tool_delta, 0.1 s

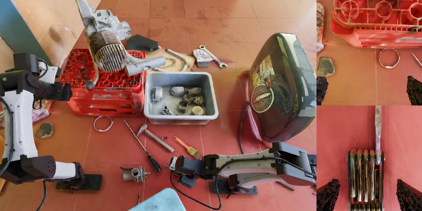R 115 924 214, -30 94 15, 36 -3 93, 71. L -402 627 458, 0 88 48, 100 1 -2, 94. Camera 946, 0 84 54, 100 0 0

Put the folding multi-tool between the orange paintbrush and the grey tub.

R500497503503499499499
